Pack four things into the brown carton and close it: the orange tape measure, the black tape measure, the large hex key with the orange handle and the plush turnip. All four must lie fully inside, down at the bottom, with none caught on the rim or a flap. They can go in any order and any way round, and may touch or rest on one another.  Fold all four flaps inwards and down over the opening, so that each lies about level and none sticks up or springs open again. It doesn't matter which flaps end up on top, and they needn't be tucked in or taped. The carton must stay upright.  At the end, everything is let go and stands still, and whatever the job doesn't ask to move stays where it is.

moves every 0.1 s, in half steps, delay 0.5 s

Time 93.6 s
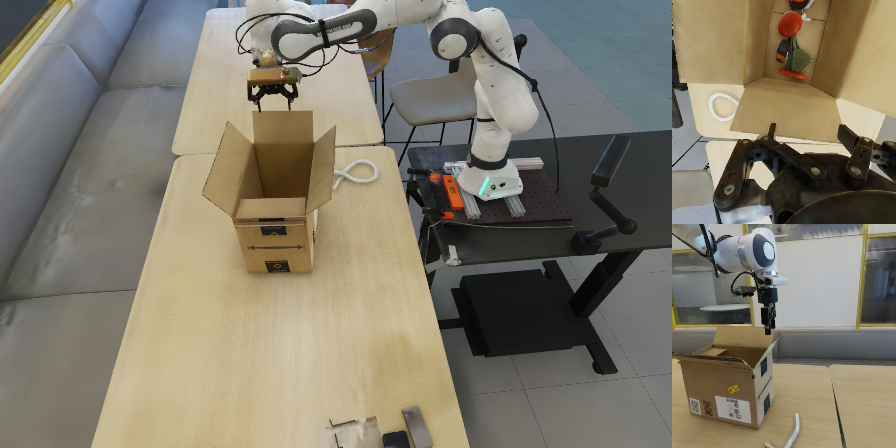C548 R456687539500600502401500488088e575615530

R519576490494506497500
R516568475496506498500
R513538445
R514512417494502501500
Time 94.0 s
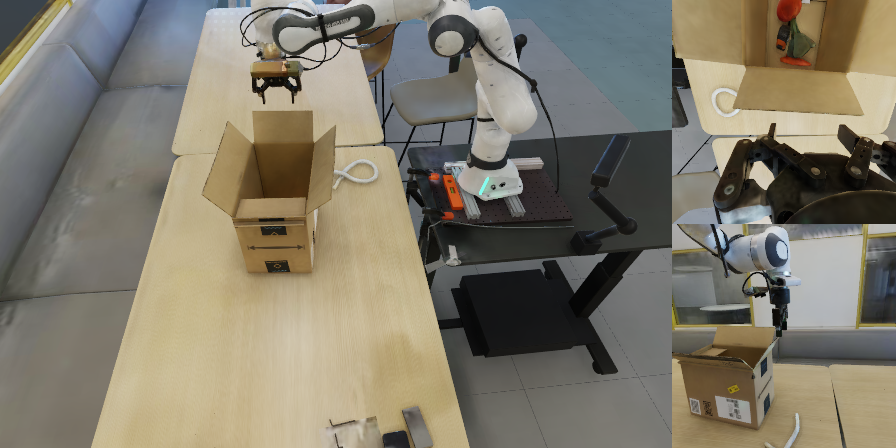C548 R458689550501600502400501495088e576614533

R513494407494500501500
R515490401492498501500
R517492399492498501500
R521496405492498499500
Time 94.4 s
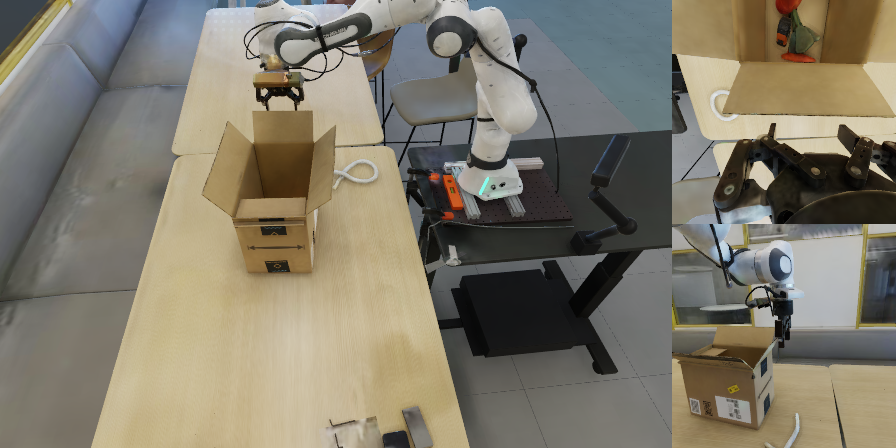C548 R459698551503600501400503499088e575615533

R521510405492500499500
R523524406494500499500
R521528422
R520546432
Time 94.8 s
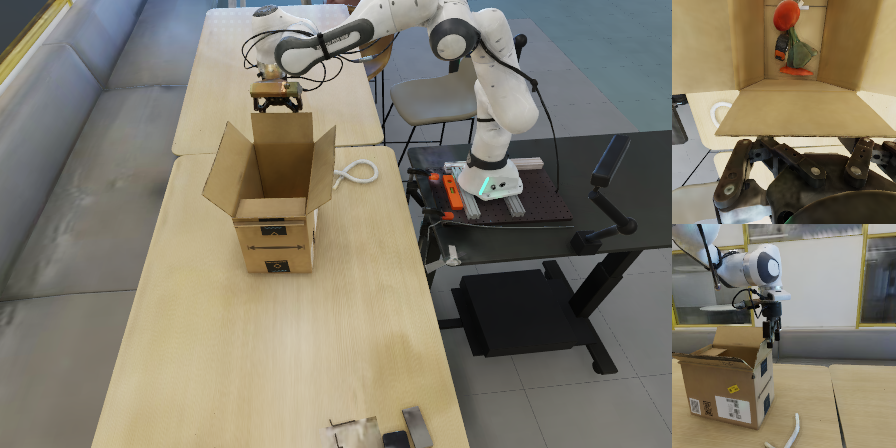C548 R458699539502600501400502500088e575615529

R519554446
R516560455
R515556463
R515550473
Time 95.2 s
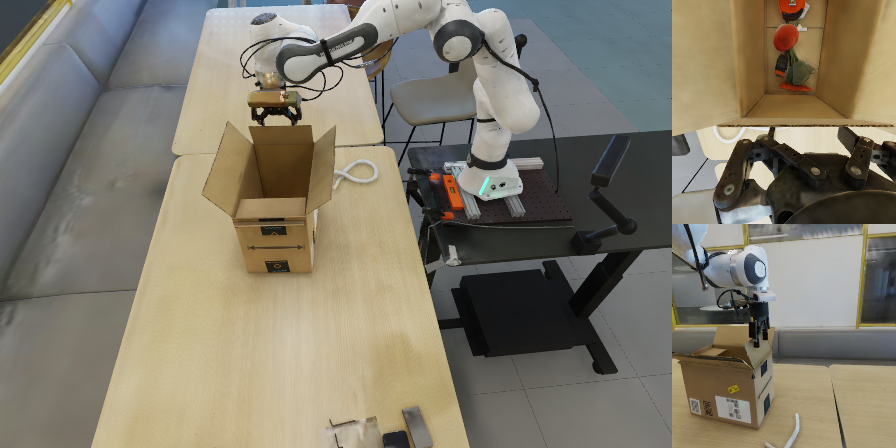C548 R458699526502600499400502500088e576615526

R514544479
R513538485
R513534487
R513530487
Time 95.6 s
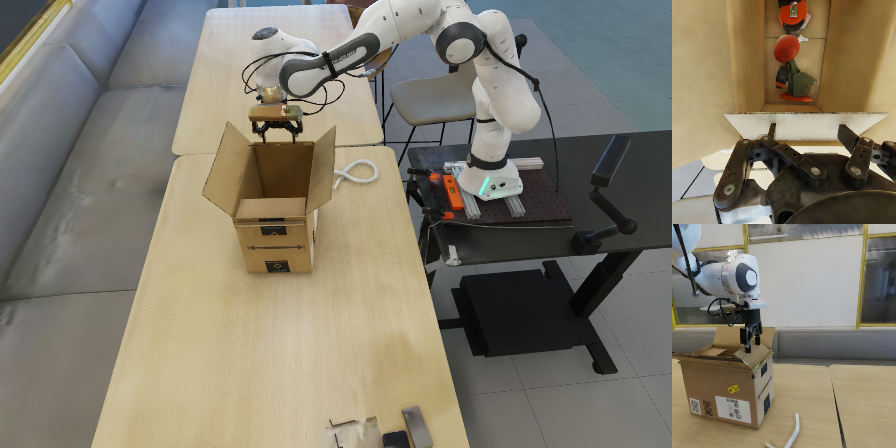C548 R459706518502600499400502500088e576615524

R513530487
R513528485
R513530485
R513524487
